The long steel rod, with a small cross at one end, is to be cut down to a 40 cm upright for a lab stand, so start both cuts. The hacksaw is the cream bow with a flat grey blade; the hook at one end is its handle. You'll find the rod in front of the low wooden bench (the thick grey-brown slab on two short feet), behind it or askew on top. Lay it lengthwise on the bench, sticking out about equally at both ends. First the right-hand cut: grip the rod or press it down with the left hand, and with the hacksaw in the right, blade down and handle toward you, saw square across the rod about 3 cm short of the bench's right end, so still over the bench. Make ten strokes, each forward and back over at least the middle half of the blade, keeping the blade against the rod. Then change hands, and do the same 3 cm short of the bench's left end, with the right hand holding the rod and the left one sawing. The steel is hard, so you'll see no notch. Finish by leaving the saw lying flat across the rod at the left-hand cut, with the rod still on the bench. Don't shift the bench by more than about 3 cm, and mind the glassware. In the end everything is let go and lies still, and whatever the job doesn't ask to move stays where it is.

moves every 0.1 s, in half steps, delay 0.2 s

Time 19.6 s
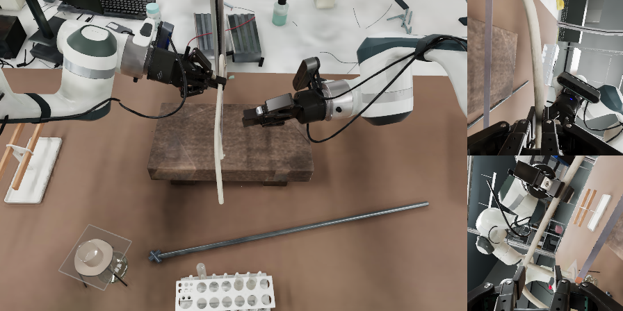C556 R511648369404508475496589545042e619578294 L501648399595532494532406514011e380587308

R487524431561468505500
R492520436554472504500
R493520442550474503500
R491518451544478503500
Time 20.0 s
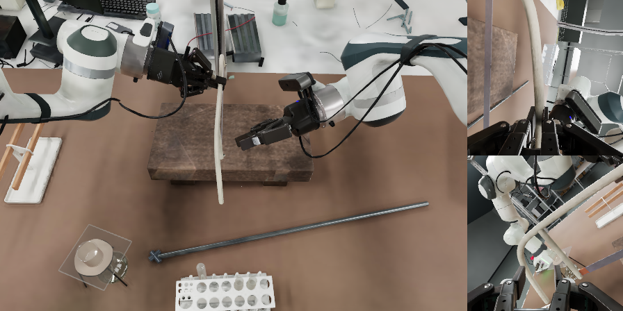C556 R508653355411519459479562575042e617577293 L501648399595532494532406514011e380587308

R490518457538480504500
R488518464527486502500
R485516469521490502500
R488510482510496500500
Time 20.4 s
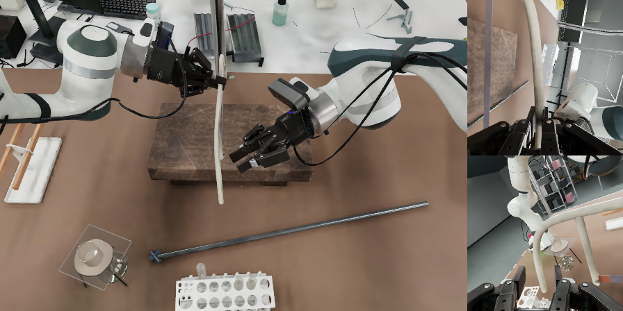C556 R506656346416529453466539585042e615575289 L501648399595532494532406514011e380587308

R496504493
R505502503
hold
hold
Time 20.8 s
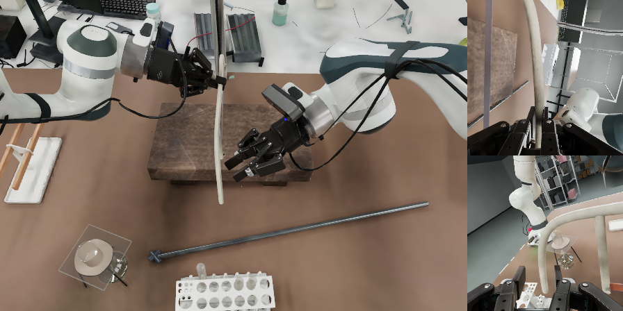C556 R505657343417531453464536586042e615574288 L501648399595532494532406514011e380587308

hold
R482504492
R466508485502500498500
R452514480
R453514482
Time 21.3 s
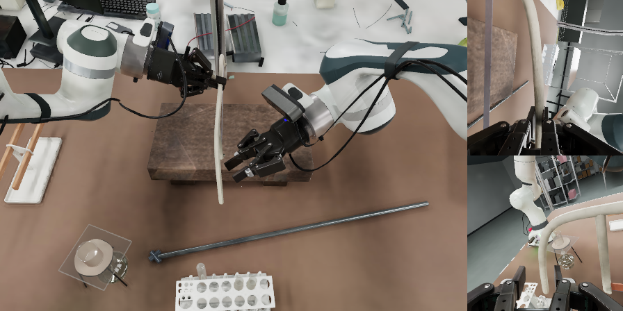C556 R502658342418531453464536586042e614575288 L501648399595532494532406514011e380587308

R466512487
R473512490
R485506495500502500460
R492502500500502500460
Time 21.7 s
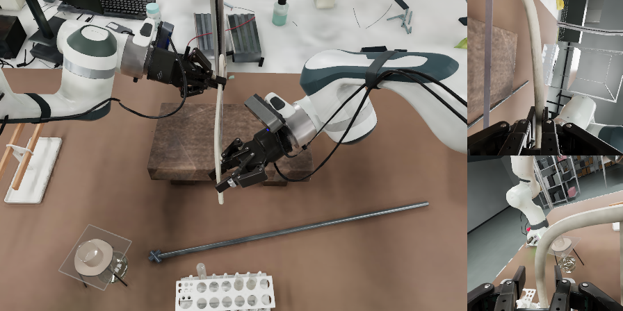C556 R494660338418532453464536586042e612575289 L501648399595532494532406514011e380587308

R500500502500500500461
R500500502500500500471
R500500500500500500482
R500500500500500500488
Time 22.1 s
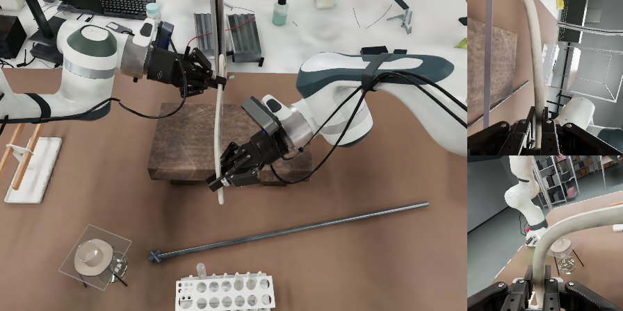C556 R493661338418532453465536587012e611576289 L501648399595531494532406514011e380587308

R500500500500500500488
R500500500500500500488
L498502502500500502539
L498504502500500502539
L498506502500500502538
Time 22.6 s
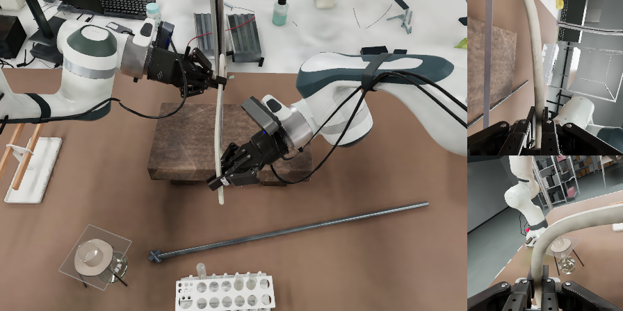C556 R493661338418532453465536587012e611576289 L501648399595531494532406514012e380587308

R498496502 L501510496500500500528
R498494502 L503510497500500500518
L502508500500500500509
L490502500
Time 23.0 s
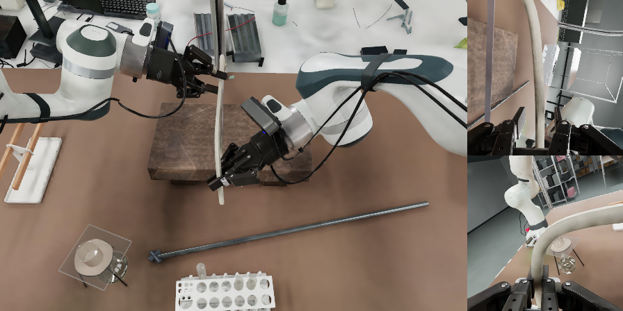C556 R493661338418532453465536587012e611576289 L500648399595532495532406515049e379587308

L475496499
L455488500
L444484496
R527500510 L441488493505504503500
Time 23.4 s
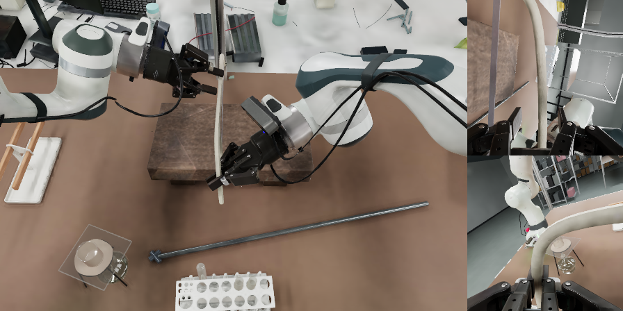C556 R493661338418532453465536587012e612576289 L496647400595532495532406515050e378585306

R556500522 L443496484509508504500
R594500536499500504490 L492530463521516512500
R608498542497500507490 L541562444530524516500
R617500546497500505490 L579582433535528521486
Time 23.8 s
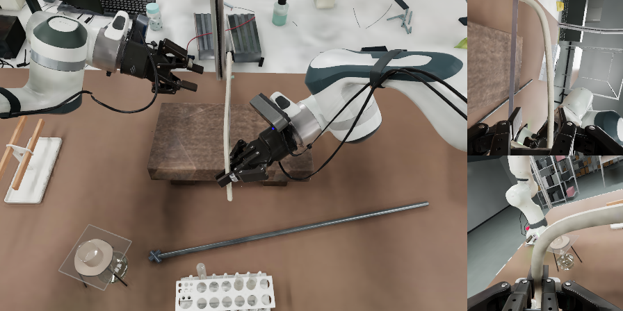C556 R503660342417532454465536587012e614575289 L485646397593535492536407505050e376582303

R619500547499498504490 L577582440537526520486
R619498547499498504490 L563578443537526520489
R619500547497498505490 L567580440537528518500
R608502546497500505490 L572582437537528520500
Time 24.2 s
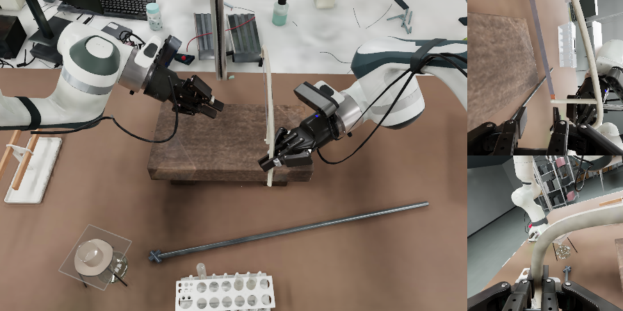C556 R528660352416528453464536586012e621575291 L501662384585551486546416473036e382584303

R599500541 L571580441537526520500
R582500535499498504490 L569578442539526520500
R572500529 L569580440539528520500
R555502525 L569582442537528520500
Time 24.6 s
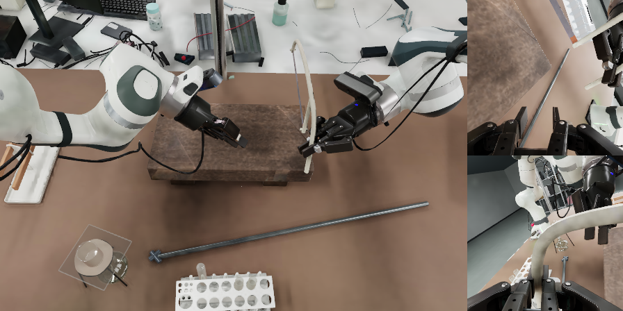C556 R549660361415526454464536586012e627578295 L515678370574566486548434442036e392587303

R548504520498500502490 L569580444537528520500
R523500509 L569578444537526520500
R507502503 L569580444537526520500
R496502499 L569578444537526518500
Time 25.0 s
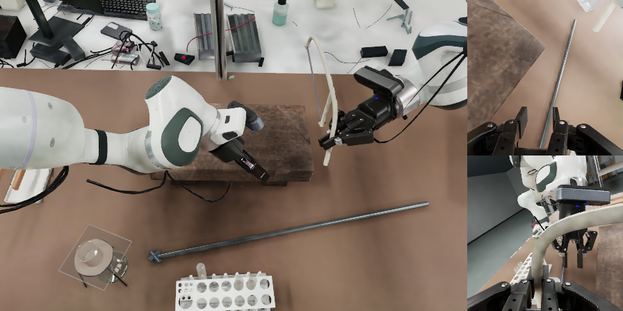C556 R559660365415523453463537586012e630580298 L529694357561579491541460418036e404593300

R496500499 L568578448537526518500
L558576456533522517500
L552572460528518514500
L538568475523514511500
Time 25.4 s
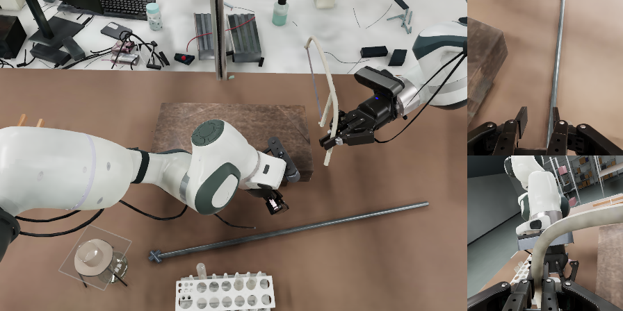C556 R559661365415524453463536585012e630580299 L543710345549587502527486405036e418602294

L529564481518510508500
L516554490509506504500
L509546496
L501526504
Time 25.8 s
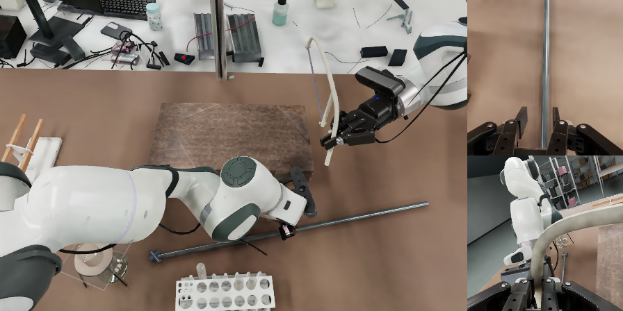C556 R559661365415523453463537585012e631580299 L549723340545589508520499402036e427610290

L502510500
L503498495
hold
hold
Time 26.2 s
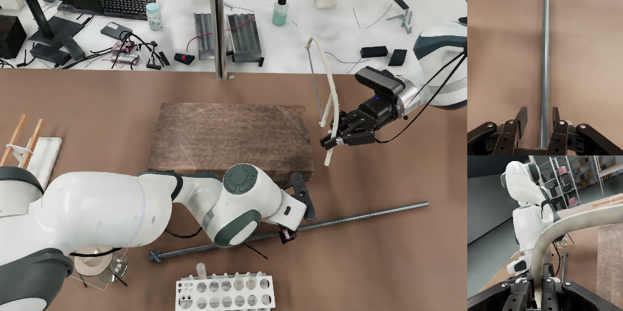C556 R559661365415523453463536585012e630580299 L549726341545589509520499402036e429613290

hold
hold
hold
hold
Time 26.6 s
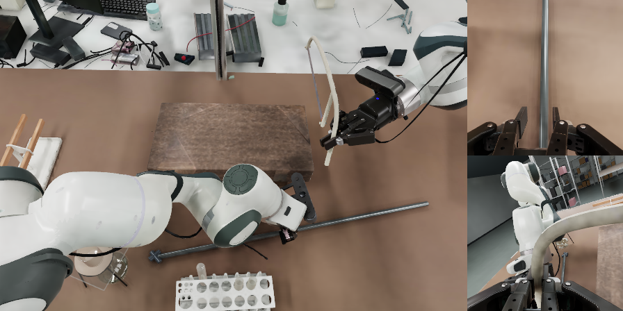C556 R559661365415523453463536585012e630580299 L549726340545589508520499402036e429613290

hold
L502506500
L502512498
L502512500
L504510501
L504510501
L502510500
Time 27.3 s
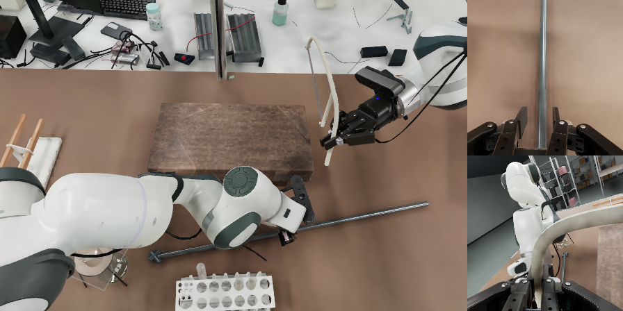C556 R559661365415523453463536585012e630580299 L548728340544589508520499402036e429614290

L504512499
L504512501
L504510501
L504510501
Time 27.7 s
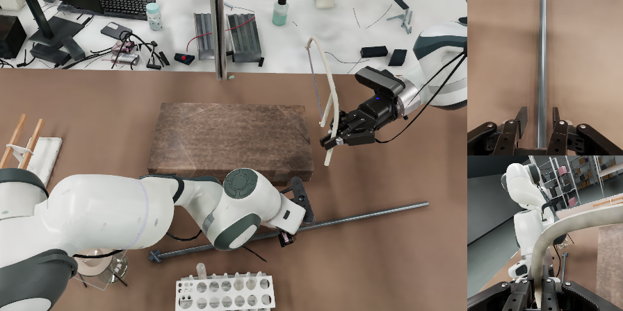C556 R559661365415523453463536585012e630580299 L548730339544589508520499402036e429615290

L504512499
L502512502
L502512502
L502506502
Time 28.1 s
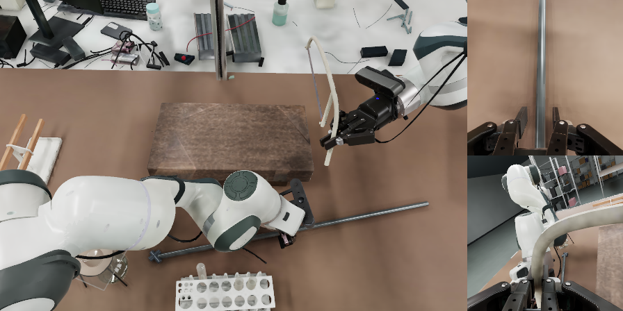C556 R559661365415523453463536585012e630580299 L548732339544589508520499402036e430617291

L504506501
L504508501
L504510501
L502508502
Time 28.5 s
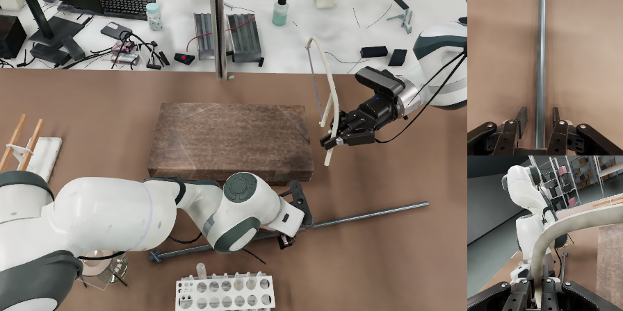C556 R559661365415523453463536585012e630580299 L548733339544589508520499402036e430618291

L503508503
L502508502
L502512502
L500512502
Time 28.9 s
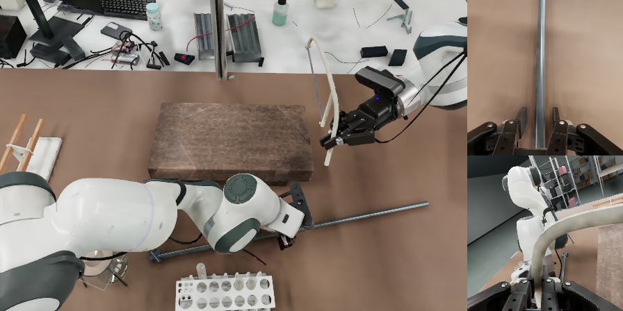C556 R559661365415523453463536585012e630580299 L549734339545589508520499402036e431618291

L500510502
L500500500
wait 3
L500500500500500500464
L500500500500500500464
L500500500500500500467
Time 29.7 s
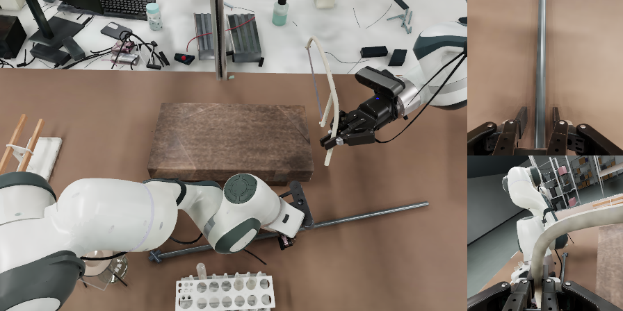C556 R559661365415523453463536585012e630580299 L549734339545589508520499402032e431619291

L498500500500500500477
L498500500500500500486
L498500500500500500486
L498500500500500500486
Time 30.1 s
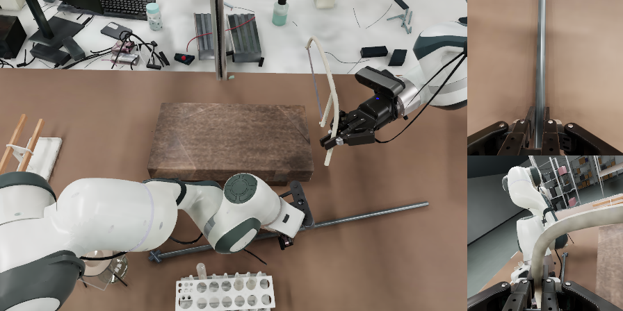C556 R559661365415523453463536585012e630580299 L549734339545589508520499402014e430617291

hold
L500478500
L502456502
L509420502
L515398503
L513390501
L511390502
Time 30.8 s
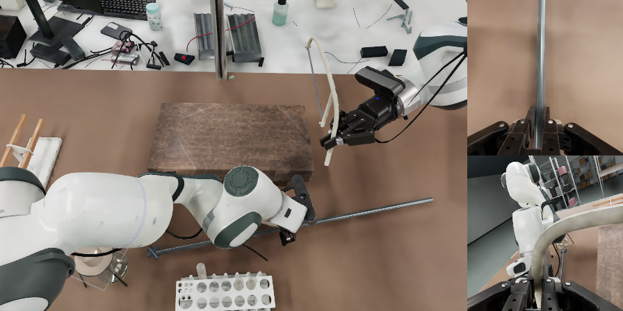C556 R559661365415523453463536585012e630580299 L550722340545589508519499402014e428612290

L511390504
L510390506
L494402530500502500490
L481412551
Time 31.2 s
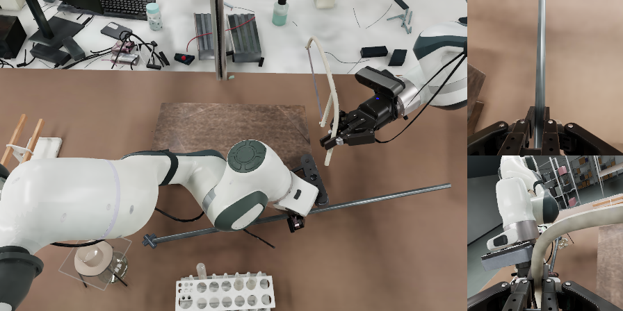C556 R559661365415523453463536585012e630580299 L551700340545589508519499402014e423602288

L460448579500506500490
L457472581500510498490
L453494582499510496490
L454494586499508496490
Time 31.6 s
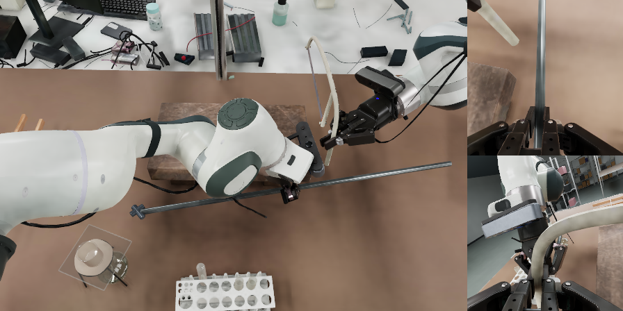C556 R559661365415523453463536585012e630580299 L542690354544590507516500401014e417598292

R480514500 L451494583500508498490
R459528501 L452494580498508498490
R455548500 L450494581499508496490
R469556499 L446498582499508496490
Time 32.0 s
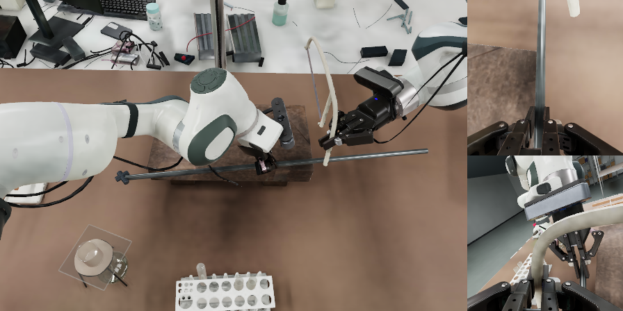C556 R555663365415523453463537585012e630581300 L530691372544590504510500401014e411599300

R494550501 L444500578499508496490
R500544502 L445500576500508498490
R500522500 L447498575500508498490
R500506498 L447498573500508498490
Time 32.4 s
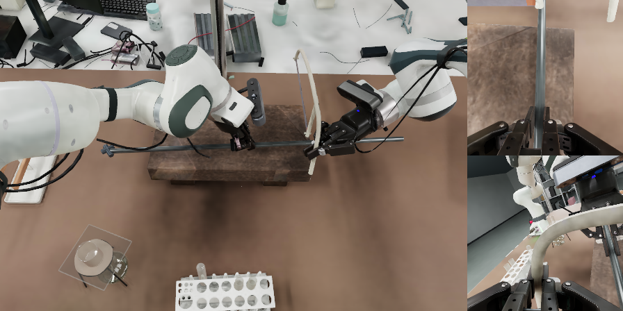C556 R551674365415523453463537585012e629585304 L516693389545590502505500400014e405601308

R502496498 L455496565499506496490
R502496498 L460496558499504496490
R501500496 L473494545499504496490
L480494537500504498490
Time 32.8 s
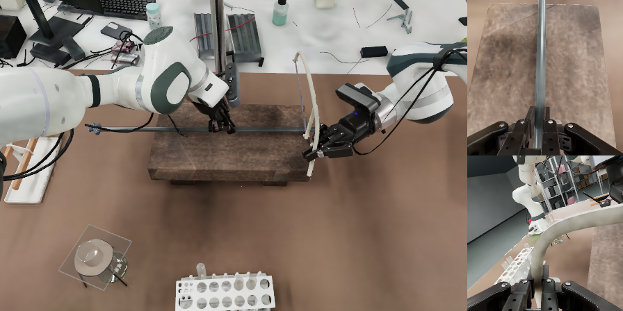C556 R551674365415523453463536586012e629586305 L504695403545589500501499400014e401605314

L495492522
L506490507
L510490500
L509490502
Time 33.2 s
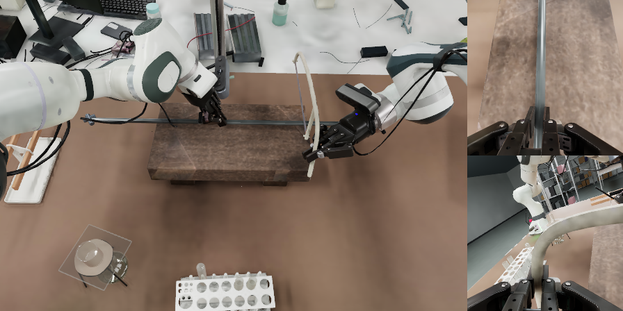C556 R551675365415523453463536585012e629585305 L500695407545589499499499400014e399607316

L503492503
hold
hold
hold
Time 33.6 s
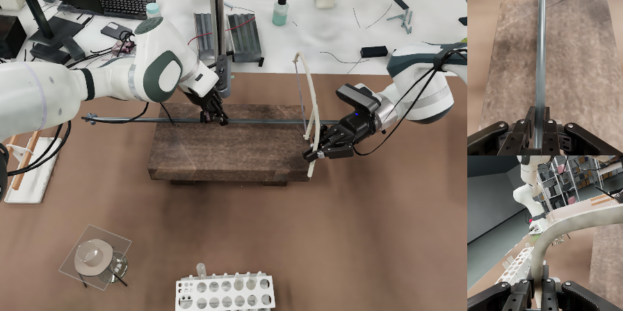C556 R551674365415523453463537585012e629585305 L501694408545589499499499400014e400607316

L500504500
L498512500
L498514500
L498514500
L498512500
L498512500
L498510500
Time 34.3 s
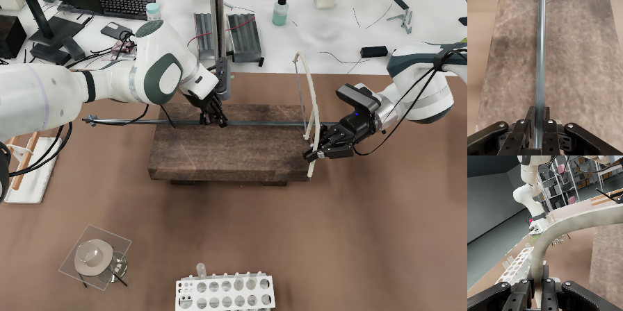C556 R551674365415523453463537585012e629585305 L501697407545589499499499400014e400608317

L500506500
L502506500
L502506500
L500508502
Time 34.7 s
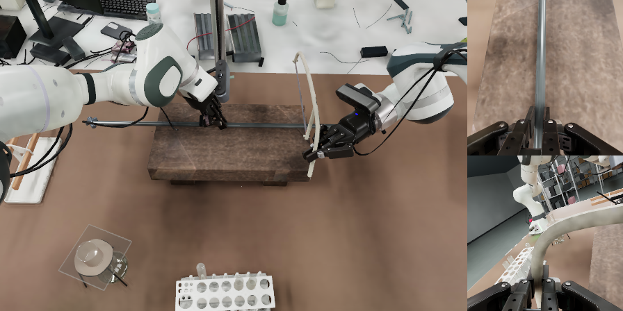C556 R551674365415523453463537585012e629585305 L500699407545589499499499400014e400608317

L500508502
L500508502
L502508500
L502506500
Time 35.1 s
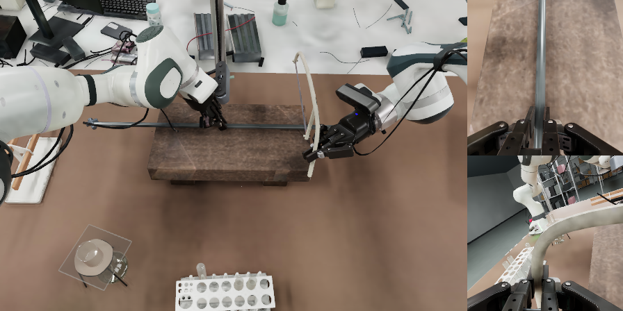C556 R551674365415523453463536585012e629585305 L500700407545589499499499400014e400609317

L500508500
L500510500
L500512500
L500512500
L500512500
L500500500
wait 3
R500512502500498498490
R500524502
R498534502500498498490
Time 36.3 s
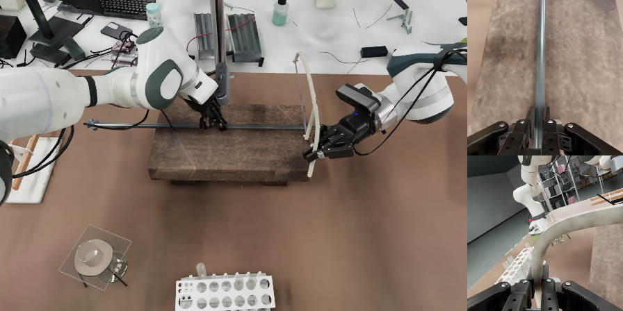C556 R551675365415524453463537585012e629586306 L500700407545589499499499400014e400609317

R498536502500498498490
R500534502
R500530502
R500530500
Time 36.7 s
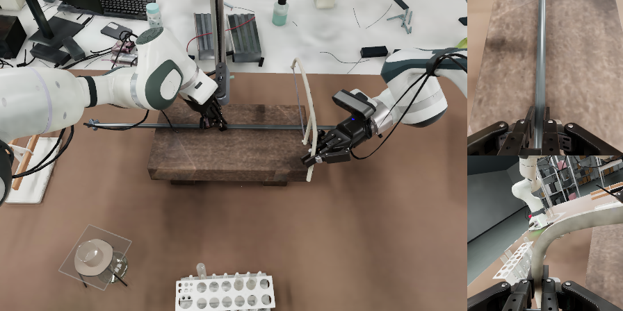C556 R551682365416525452462538585012e629588308 L500701407545589499499499400014e400609317

R500528500
R498516502
R500508502
R501506504
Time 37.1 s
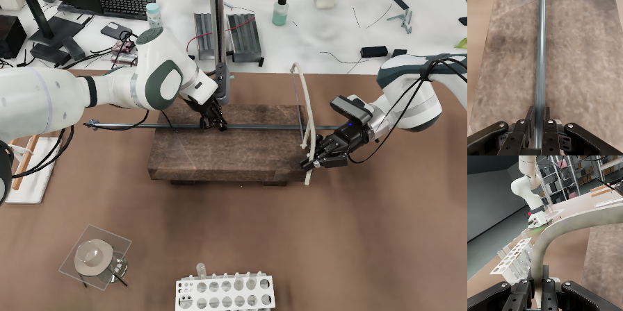C556 R551686364416525451462537585012e629590310 L500701407545589499499499400014e400609317

R500506502
R500506502
R500506502
R500506502
R500506502
hold
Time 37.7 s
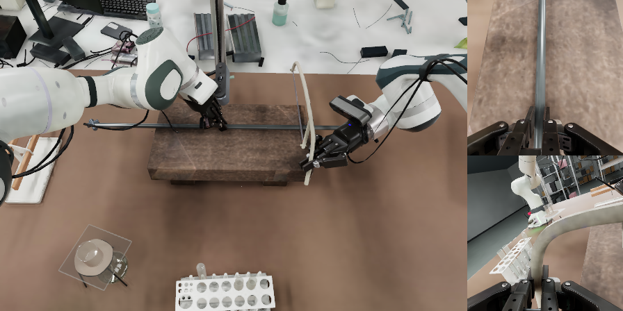C556 R551686365416525451462537585012e629591311 L500701407545589499499499400014e400609317

hold
hold
hold
hold
hold
